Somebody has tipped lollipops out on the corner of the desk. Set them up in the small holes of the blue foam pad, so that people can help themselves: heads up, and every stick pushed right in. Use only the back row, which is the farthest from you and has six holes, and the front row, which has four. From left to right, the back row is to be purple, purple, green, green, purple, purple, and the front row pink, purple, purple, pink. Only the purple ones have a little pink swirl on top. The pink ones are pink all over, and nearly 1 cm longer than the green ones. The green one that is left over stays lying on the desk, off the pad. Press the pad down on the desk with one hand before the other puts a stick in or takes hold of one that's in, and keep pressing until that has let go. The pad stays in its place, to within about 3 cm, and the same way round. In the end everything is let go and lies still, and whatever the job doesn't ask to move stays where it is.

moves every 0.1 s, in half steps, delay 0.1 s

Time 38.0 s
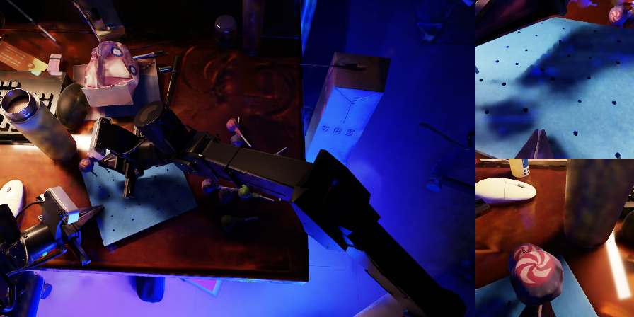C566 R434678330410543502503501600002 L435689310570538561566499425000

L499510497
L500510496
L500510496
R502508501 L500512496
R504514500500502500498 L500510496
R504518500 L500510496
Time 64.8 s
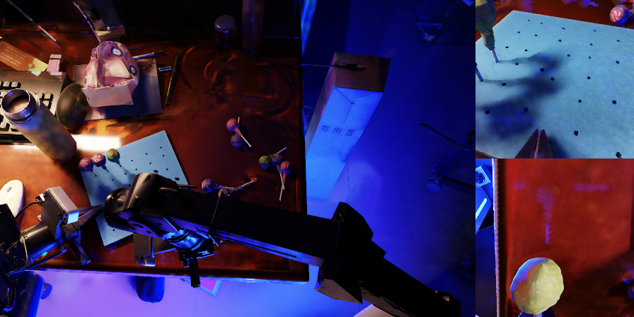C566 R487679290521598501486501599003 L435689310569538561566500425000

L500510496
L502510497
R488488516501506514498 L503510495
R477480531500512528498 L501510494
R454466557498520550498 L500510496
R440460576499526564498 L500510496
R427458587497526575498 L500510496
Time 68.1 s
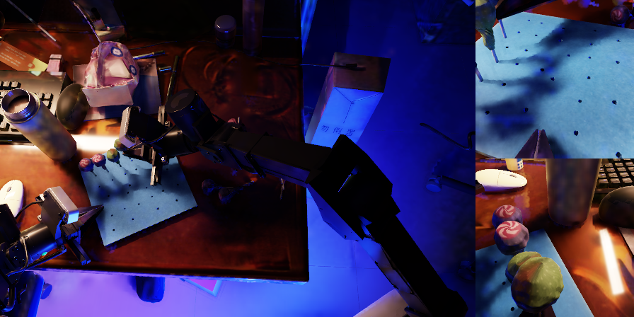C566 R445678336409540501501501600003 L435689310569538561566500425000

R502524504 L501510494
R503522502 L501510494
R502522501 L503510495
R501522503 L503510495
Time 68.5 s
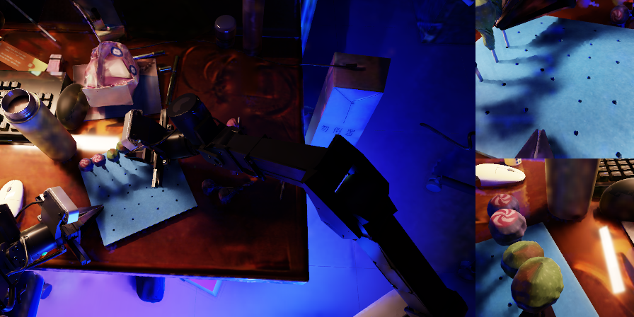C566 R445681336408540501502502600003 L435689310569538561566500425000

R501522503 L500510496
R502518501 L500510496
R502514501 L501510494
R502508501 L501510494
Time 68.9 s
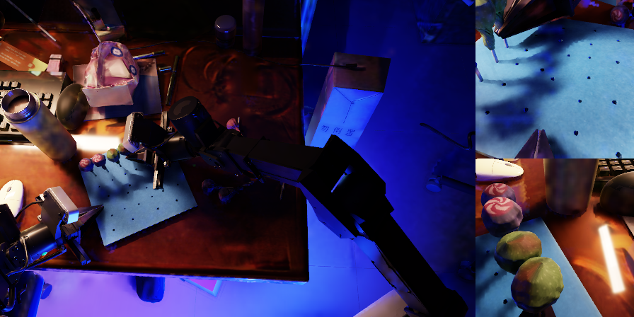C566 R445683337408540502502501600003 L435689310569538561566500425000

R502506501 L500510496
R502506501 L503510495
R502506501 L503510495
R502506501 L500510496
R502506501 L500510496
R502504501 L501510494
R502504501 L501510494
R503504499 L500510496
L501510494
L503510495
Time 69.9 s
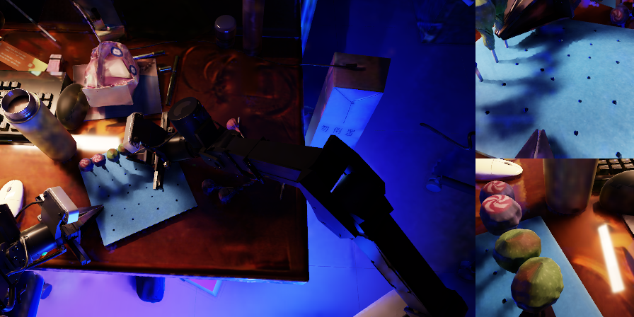C566 R445684337408540502503501600003 L435689310569538561566500425000

L503510495
L500510496
L500510496
R501502498500500500514 L500510496
R501502498500500500513 L501510494
R500500500500500500510 L501510494
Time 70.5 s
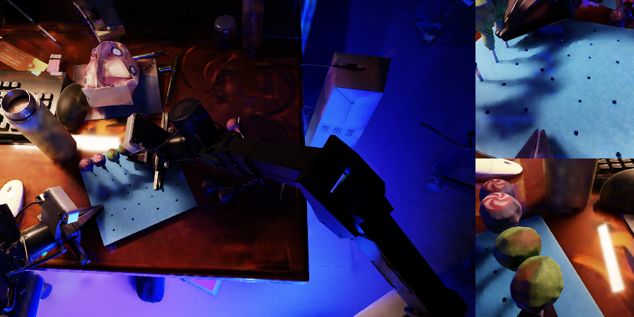C566 R446685336409541502503501600009 L435689310569538561566500425000

R495488501 L501510494
R493486503 L501510494
R495488501 L503510495
R513484501 L503510495
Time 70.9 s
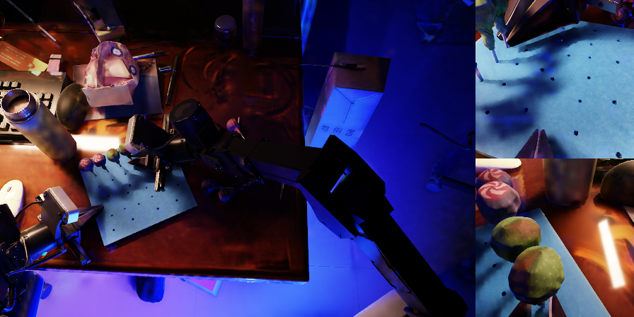C566 R446685336409542503504502600014 L435689310569538561566500425000

R533482499 L500510496
R556470496501502494500 L500510496
R567456498506504490500 L501510494
R580450487512508465500 L501510494
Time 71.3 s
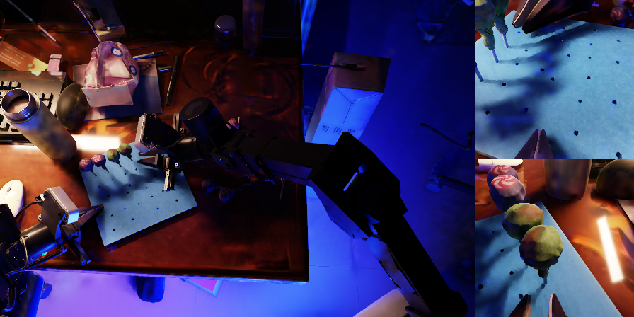C566 R453682336410543504505502600014 L435689310569538561566500425000

R590454479515512439500 L500510496
R604458471518508420500 L501510494
R608468464518502408500 L501510494
R618488463516490403500 L503510495
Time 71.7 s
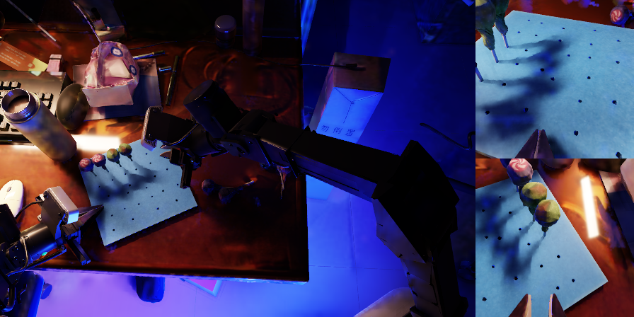C566 R468670333430570514509489599014 L435689310569538561566500425000

R621502461515480402500 L503510495
R624520460511466404500 L500510496
R621536461505458405500 L500510496
R613542463497454412500 L501510494
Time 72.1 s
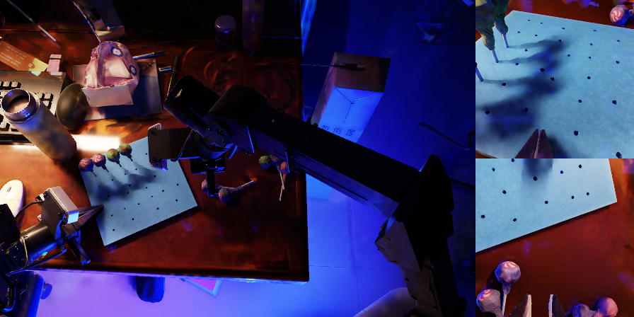C566 R486668327475595517486479597014 L435689310569538561566500425000

R607538466493452419500 L501510494
R585528474491458437500 L500510496
R568518480490466450500 L500510496
R539508489493480473500 L501510494
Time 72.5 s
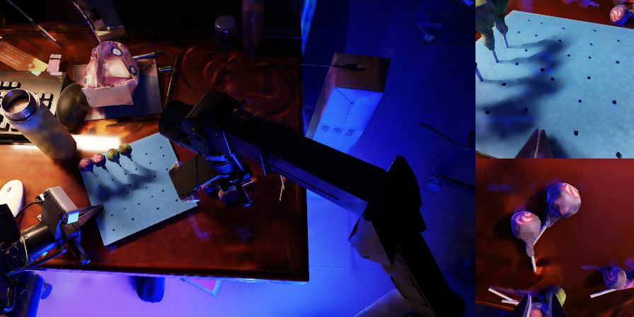C566 R501674322514598513455495589014 L435689310569538561566500425000

R524504491495490485500 L503510495
R513502494498496492500 L503510495
R512502496498498492500 L500510496
R512502496497498493500 L500510496
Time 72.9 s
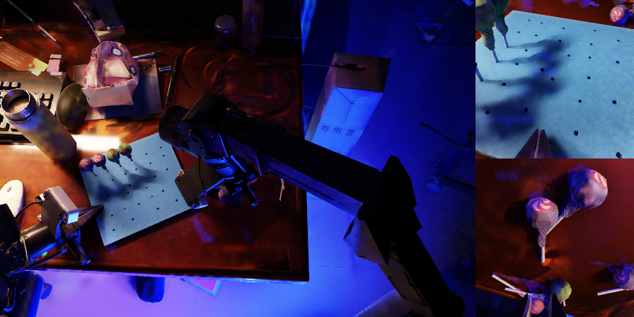C566 R503675322519597512450499587014 L435689310569538561566500425000

R512502496497498493500 L501510494
R509502496 L501510494
R507502497 L500510496
L501510494
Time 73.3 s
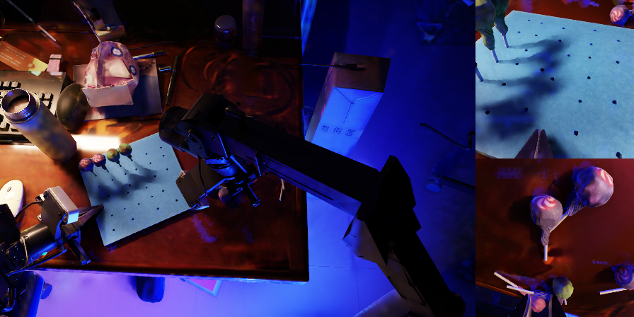C566 R504675321521597512449500586014 L435689310569538561566500425000

L503510495
L503510495
R502518501 L501510494
R502534501 L500510496
R499550502502500501500 L500510496
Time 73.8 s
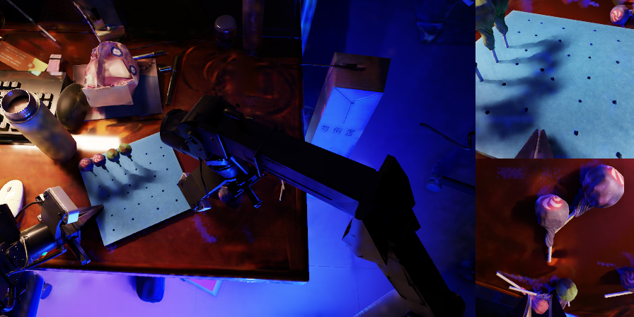C566 R505677321523597511449503586014 L435689310569538561566500425000

R495556504 L501510494
R494552506 L501510494
R494544506 L501510494
R493530503 L503510495
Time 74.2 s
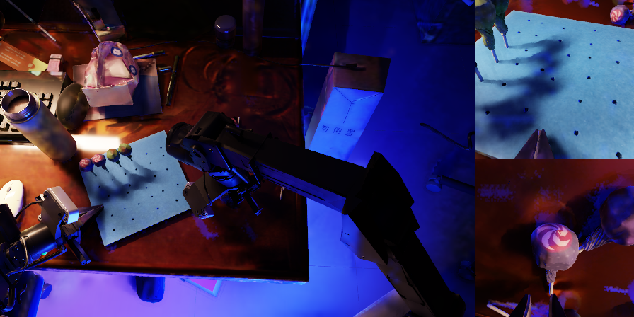C566 R505687321523597511449502586014 L435689310569538561566500425000

R495520504 L503510495
R496508502504500500485 L500510496
R496504502504500500485 L500510496
R498486503503500499495 L501510494
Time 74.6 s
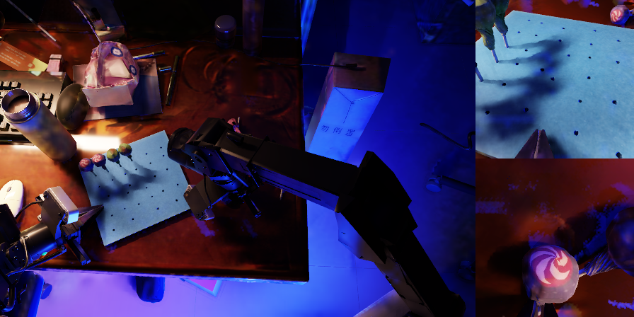C566 R506690321523597512449502586004 L435689310569538561566500425000

R496474500 L501510494
R494452499 L501510494
R494440494 L501510494
R494442494 L501510494
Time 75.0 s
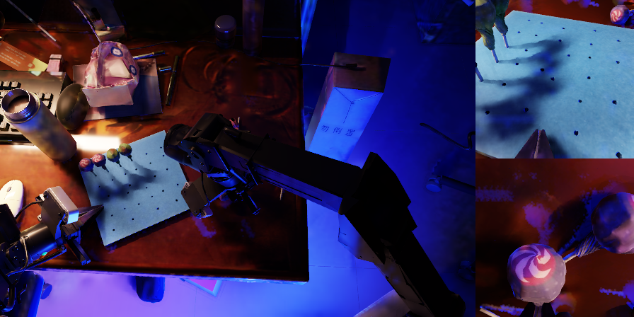C566 R504686321523596513448501586003 L435689310569538561566500425000

R496452495 L503510495
R499472497 L503512495
R501486498 L501510494
R500492500 L500510496
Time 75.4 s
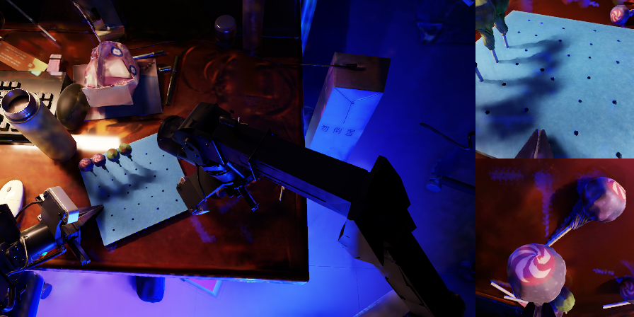C566 R504679321523596513448501585003 L435689310569538561566500425000

R498492499 L501510494
R498492499 L501510494
R497492501 L501510494
R497494501 L501510494
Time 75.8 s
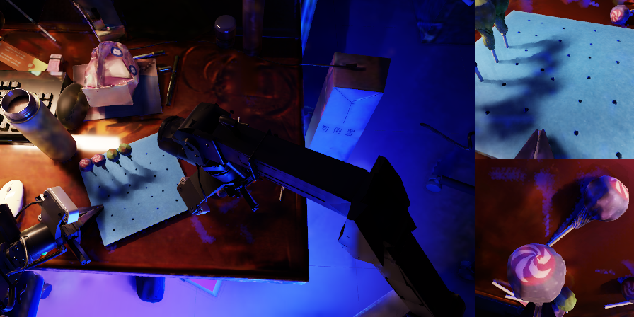C566 R504679321524596513448501586003 L435689310569538561566500425000

R497494501 L503510495
R498496499 L503510495
L501510494
L500510496
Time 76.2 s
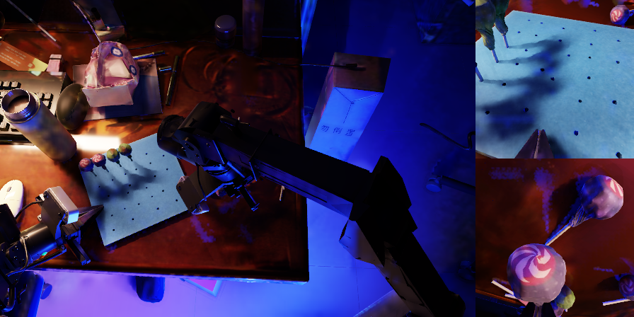C566 R504678321523596513449500586003 L435689310569538561566500425000

L501510494
L501510494
R487494506504510512498 L500510496
R475488511510522527498 L501510494
R451476520513536548498 L501510494
R434468528516546563498 L501510494
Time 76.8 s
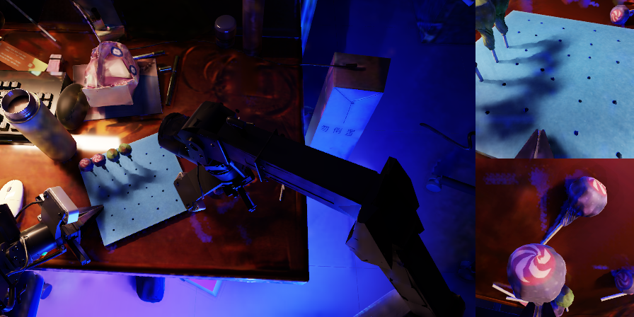C566 R502676321515598515456493589003 L435689310569538561566500425000

R422464533511552574498 L503510495
R414464535507554581498 L503510495
R406470537500548589498 L501510494
R402476539497542591498 L500510496
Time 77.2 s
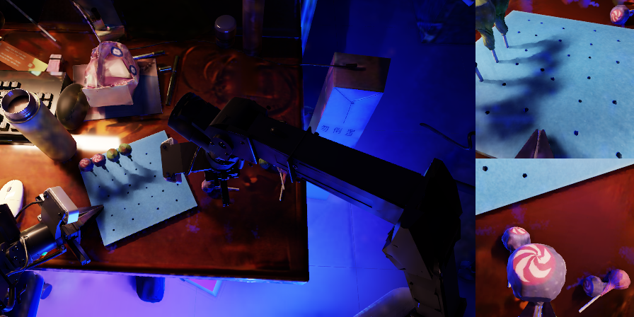C566 R490671326479595523493475597003 L435689310569538561566500425000

R395486542494532596498 L501510494
R390490544491522600498 L501510494
R385498543490510599498 L501510494
R382504546491502597498 L501510494
